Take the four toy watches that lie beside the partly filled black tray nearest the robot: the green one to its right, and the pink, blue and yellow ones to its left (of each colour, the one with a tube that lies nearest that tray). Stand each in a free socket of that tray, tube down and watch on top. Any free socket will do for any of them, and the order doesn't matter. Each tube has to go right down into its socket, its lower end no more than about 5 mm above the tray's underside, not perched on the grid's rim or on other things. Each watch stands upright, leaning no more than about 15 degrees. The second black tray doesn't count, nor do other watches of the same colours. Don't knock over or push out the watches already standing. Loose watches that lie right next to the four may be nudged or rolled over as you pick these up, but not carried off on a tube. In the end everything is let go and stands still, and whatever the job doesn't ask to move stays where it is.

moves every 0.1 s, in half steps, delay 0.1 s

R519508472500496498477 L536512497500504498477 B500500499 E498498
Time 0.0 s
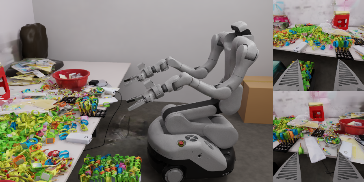C521 R477676762410544493493503600119e636654763 L489673646411544492490500600119e647654650 E500530

R539516443502492498477 L573524497500506498477
R560528417503482494466 L607542492499512494467
R571534410505476490478 L625550494499518492478
R575532409507468489467 L632552488497522490467
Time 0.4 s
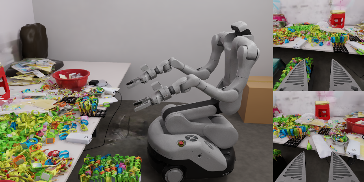C521 R486679749412546485484502599075e641656763 L504676646411545498497500600075e659658646 E500530

R573532406507464487478 L633552490497524490478
R573532410507462487466 L633552490497526490467
R571530410507460487478 L633550494497528490478
R569526412507460487487 L625546496497524490488
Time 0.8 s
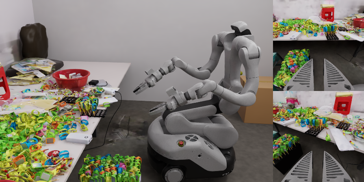C521 R501685729424555465459500591027e643658770 L529685644415551513515500599027e683657634 E500530

R565522412507462489500 L617544497499520492500
R560520419507468491500 L600538499499516494500
R555520425505474492500 L590534500499512494500
R548516434503482494500 L570526503500508496500
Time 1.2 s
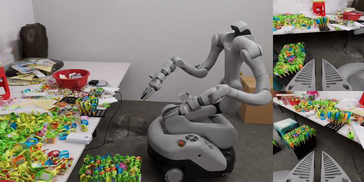C521 R515690710439562450437501578020e640658776 L551692642419555523527500596021e702651628 E500530

R544514440502486496500 L556520501
R535510449502490496500 L532510503
R528508458500494498500 L512504505
R514502477
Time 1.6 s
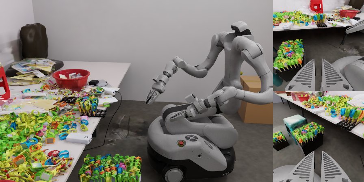C521 R523693699446565446430501572020e640658775 L560695642421556524529500596021e711648628 E500530

R507502491
hold
hold
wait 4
B505501497
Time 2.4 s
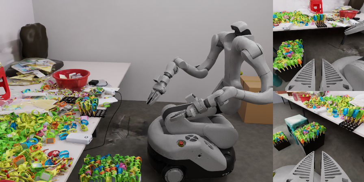C521 R524694697446564446430502571020e641658774 L560695642421556525530499596021e711648628 E500530

B510502493
B515502491
B519503489
B521504489
B522504489
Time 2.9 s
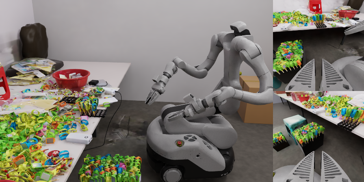C521 R522694698445564446431501572020e639658773 L556695643421556526531499595021e707648626 E500530

B522504488
B522504489
B522504489
B522504489
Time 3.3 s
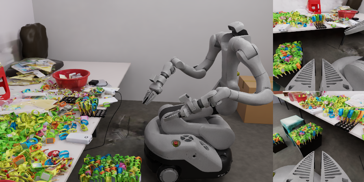C521 R516694699444564448433501574020e636658772 L550695643422556528533499594021e700648623 E500530

B522504489
B522504488
B522504488
B522504488
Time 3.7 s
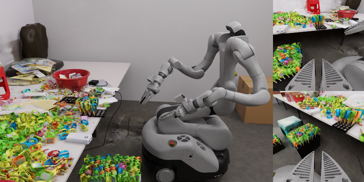C521 R511694700443564449434501575020e632658770 L543695643422556530535499594021e693648620 E500530

B522505489
B522505489
B522505489
B522504489
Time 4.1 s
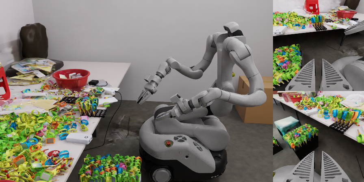C521 R506694701442564450436501577020e628658768 L536695644423556532538499593021e686648617 E500530

B522504488
B522504488
B522504489
B522505489
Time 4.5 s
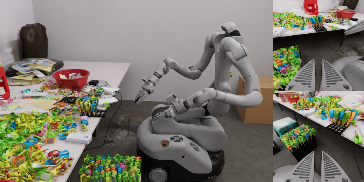C521 R500694703441564452438501578020e624658767 L530695644424556533540499592021e679648614 E500530

B521505489
B521505489
B521504488
B522504488
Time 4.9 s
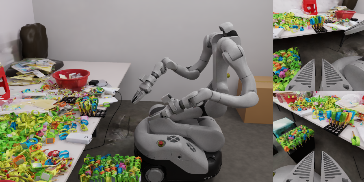C521 R495694704440564453440501580020e621658765 L523695645425556535542499591021e671648612 E500530

B522504488
B522504489
B522504489
B522504489
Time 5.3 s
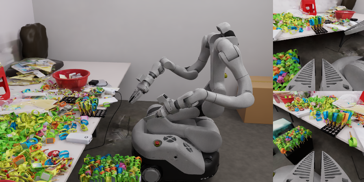C521 R490694706439564454441501581020e617658764 L517695646425556537544499590021e664648609 E500530

B522504489
B522504489
B522504489
B522504489
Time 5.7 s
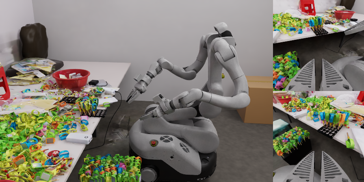C521 R485694707438564456443501582020e613658763 L510695647426556538546499589021e657648607 E500530

B522504488
B522504488
B522504488
B522504489
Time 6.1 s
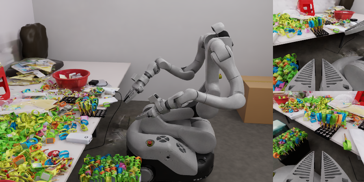C521 R480694709437564457445501584020e609658761 L504695648427556540548499588021e649648604 E500530

B522503489
B522503489
B522503488
B522503488
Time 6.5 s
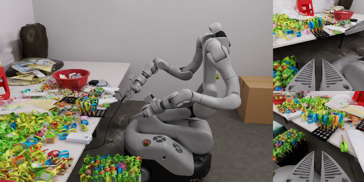C521 R475694710436564459447501585020e605658760 L497695649428556542550499587021e642648602 E500530

B522502488
B522502489
B522502489
B522502489
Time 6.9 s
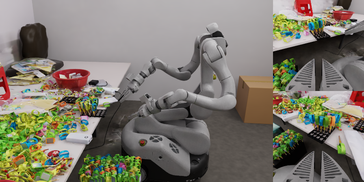C521 R470694712435564460449501586020e601658759 L491695650429556543552499586021e634648600 E500530

B522502489
B523502488
B523502489
B523503489
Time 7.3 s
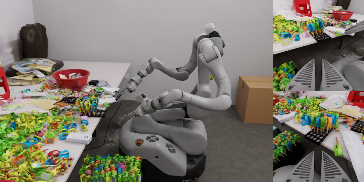C521 R465694714434564462451501587020e597658758 L485695652430556545554499584021e627648599 E500530

B522503489
B522503489
B522502488
B522502488
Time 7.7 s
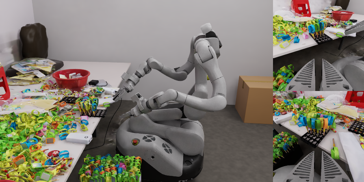C521 R460694716433564463453501588020e593658757 L478695653431556546555499583021e619648597 E500530

B522502488
B522502489
B522502489
B523502489
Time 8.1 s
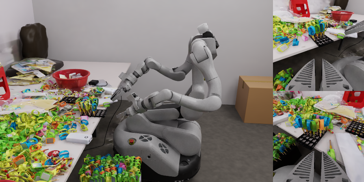C521 R455694718432564465455501589020e590658756 L472695655432556548557499582021e612648596 E500530

B523503489
B523503489
B523503489
B522502488
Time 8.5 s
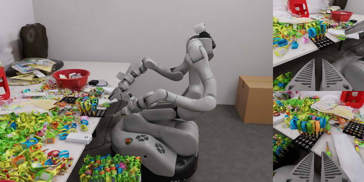C521 R450694721431564466457501590020e585658756 L466695657433556549559499581021e604648595 E500530

B522502488
B522502488
B522502489
B522503489
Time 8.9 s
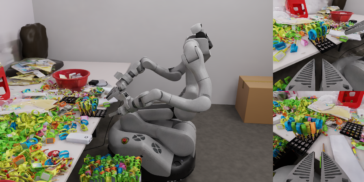C521 R446694723431564468459501591020e581658755 L460695659434556551561499579021e596648594 E500530

B522503489
B518502492
B513501495
B508500498
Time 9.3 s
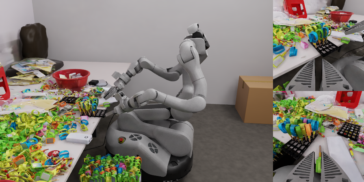C521 R441694726430564469461501592020e578658754 L454695661435556552563499578021e590648593 E500530

hold
hold
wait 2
R482514497503500495500
R466528491504500491500
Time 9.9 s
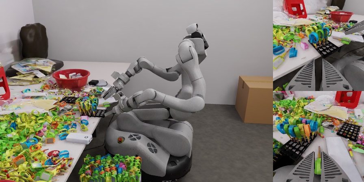C521 R440695725430565469461502592020e576657754 L453695662436556552563499578021e588648593 E500530

R458528493505502490500
R463528496505502490500
R472526496504502493500
R476524497
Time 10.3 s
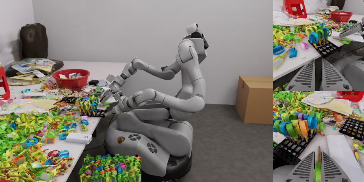C521 R434702724435571472462502592020e568654752 L453695662436556552563499578021e588648593 E500530

R482520495
R484520496
R487514500
R489510499
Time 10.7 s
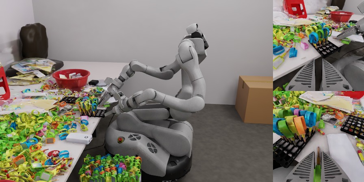C521 R431706723436571472462502592020e565653750 L453695662436556552563499578021e588648593 E500530

R492502500
R496498501
R497498503
R497498503
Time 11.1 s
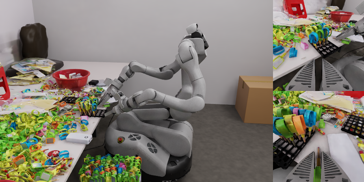C521 R430707722436571472462501592020e565653749 L453695662436556552563499578021e588648593 E500530

R497498503
R497498503
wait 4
R498504499
R495508497
R495508497
R496506499
R498504499500500500480
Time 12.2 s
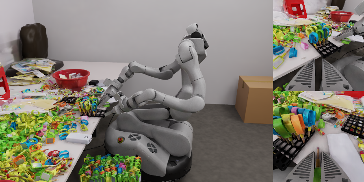C521 R429708722436571473462501593020e564652749 L453695662436556552563499578021e588648593 E500530

R500502500500500500480
R500500500500500500494
R500500500500500500494
R507476502500498500494
R514450504
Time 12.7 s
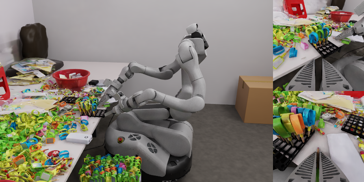C521 R429708722436571473462501592006e565652750 L453695662436556552563499578021e588648593 E500530

R516448506518476513494
R514456504537454527494
R511468516547448532494
R506470519549448532494
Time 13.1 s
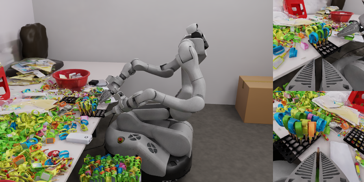C521 R432699720434568469443481580006e567652762 L453695662436556552563499578021e588648593 E500530

R505474511547448532494
R505474509547448532494
R507480504546446530494
R506478505547446532494
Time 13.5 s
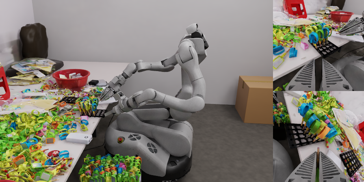C521 R434695720431564466428445541006e571647781 L453695662436556552563499578021e588648593 E500530

R505478503547446532494
R508484500546446530494
R508484500544446531494
R508486498544446531494
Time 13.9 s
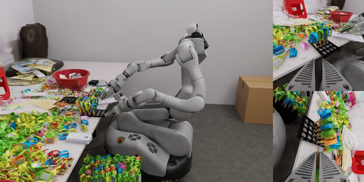C521 R435692718432561459437423491006e572639792 L453695662436556552563499578021e588648593 E500530

R507486496546446530494
R508486493546446530494
R508486493544446531494
R508490493544446531494
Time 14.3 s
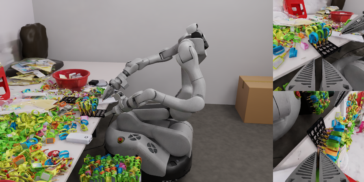C521 R438690716436561453468423445006e568632798 L453695662436556552563499578021e588648593 E500530

R510492493546446530494
R512492490546446530494
R511492486544446531494
R510496485544446529494
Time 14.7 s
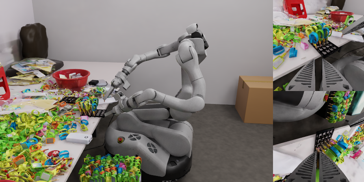C521 R441690713442563449512445417006e563625800 L453695662436556552563499578021e588648593 E500530

R511500482544446529494
R508498479544446531494
R500502471544446531494
R489504464542448529494
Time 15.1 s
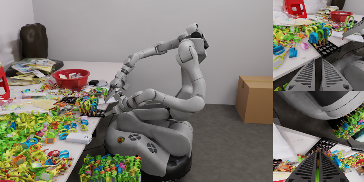C521 R444692710447568449554481418006e557619799 L453695662436556552563499578021e588648593 E500530

R476510459524470518494
R465514460508490506494
R477524471
R486524481
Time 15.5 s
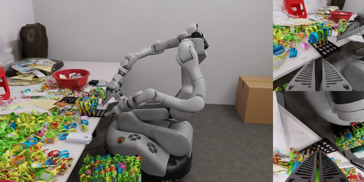C521 R440695704449571451569499428006e550617793 L453695662436556552563499578021e588648593 E500530

R497518488
R500508492
R501502496
hold
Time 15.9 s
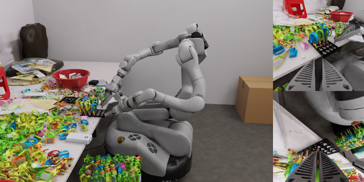C521 R438698702450571451569500428006e548618791 L453695662436556552563499578021e588648593 E500530

hold
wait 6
R498504501
R498508501
R498512501
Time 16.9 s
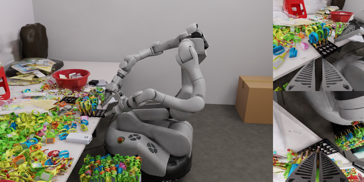C521 R438698702449571451569499428006e548619791 L453695662436556552563499578021e588648593 E500530

R499512498
R499510498
R499508498
R499506498
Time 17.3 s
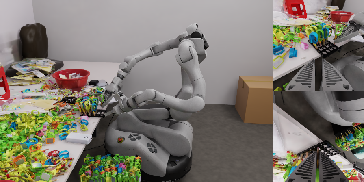C521 R438700702449571451569499428006e548620790 L453695662436556552563499578021e588648593 E500530

R501504498
R501504498
R500506500
R500506500
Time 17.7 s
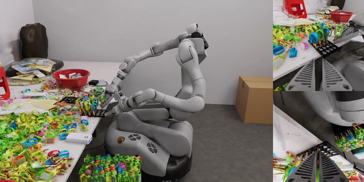C521 R438701702449571451569499428006e549620790 L453695662436556552563499578021e588648593 E500530

R499508498
R500510500
R500512500
R499510498
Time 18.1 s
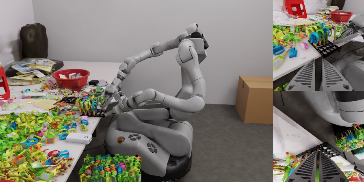C521 R438702702449571451569499428006e549621790 L453695662436556552563499578021e588648593 E500530

R499510498
R499506498
hold
hold
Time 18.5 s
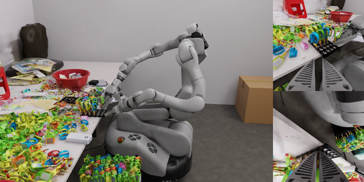C521 R438704702449571451569499428006e549621789 L453695662436556552563499578021e587647593 E500530

hold
R500500500500500500514 L472494489501514504500
R500500500500500500514 L442488480504524505500
R502500501500500500512 L411480468504536507500
L398474465507544508500
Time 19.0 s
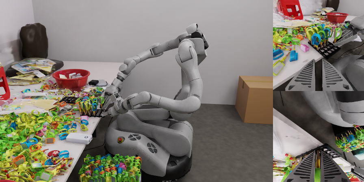C521 R438704701450571451569499428017e549621789 L446695660442553562572498569021e578645589 E500530

R518496518 L387470456494516500500
R531492535 L382466451481486491500
R535486540482518480500 L398476463476464482500
R529478535466534462500 L405480467475452480500
